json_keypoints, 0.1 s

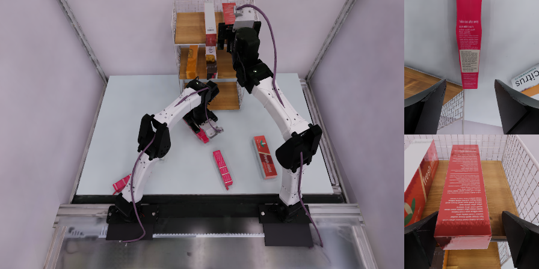R 545 -103 437, 100 2 3, 2 -100 2, 84. L 401 50 88, -1 1 -100, -59 81 1, 67. Camera -173 9 947, 50 1 -86, 0 -100 -2
{"right": {"points": [425.4, -105.5, 433.5, 544.2, -50.7, 436.1, 546.4, -155.0, 437.8]}, "left": {"points": [401.7, 49.0, 208.4, 374.8, 85.0, 88.9, 426.4, 14.9, 87.9]}}

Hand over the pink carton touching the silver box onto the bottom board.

{"right": {"points": [425.4, -105.5, 433.5, 544.2, -50.6, 436.0, 546.4, -155.2, 437.9]}, "left": {"points": [402.8, 49.1, 194.7, 376.3, 84.3, 75.0, 427.8, 14.8, 74.4]}}
